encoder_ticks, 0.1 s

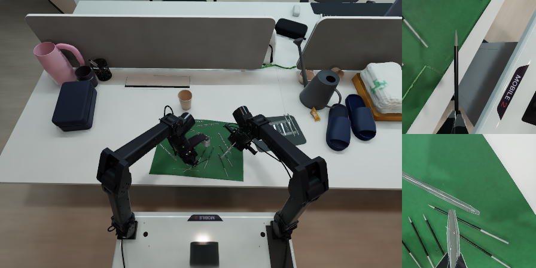R joints 25 98 79 -55 -6 67, 333 -130 96, 15 22 -96, -65 -72 -26, 8. L joints -35 105 88 -72 28 22, 238 41 113, -31 -39 -87, -76 -45 47, 2. Camera -102 11 958, 49 0 -87, 0 -100 0
2336,3165,2949,1418,1974,2811,8,1647,3248,3052,1225,2366,2300,2

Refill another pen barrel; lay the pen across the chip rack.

2341,3067,2820,1579,1976,2898,0,1643,3265,3076,1221,2367,2296,0
